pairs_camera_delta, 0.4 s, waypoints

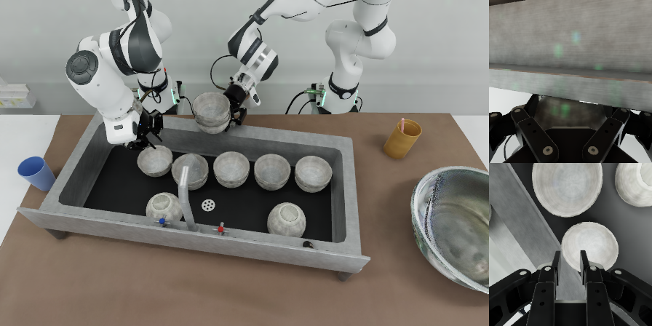R -266 -63 919, 16 37 91, -62 76 -20, 25. L -102 -125 1022, -47 77 -43, 88 40 -25, 86. Camera 895, 2 -58 -81

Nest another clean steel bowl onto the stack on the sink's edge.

R: position x=-74 y=+68 z=+49 rotation rx=+0.0 ry=+4.2 rz=+3.9 grip=+1 | L: position x=+0 y=+0 z=+0 rotation rx=+0.1 ry=-0.1 rz=+0.0 grip=-4
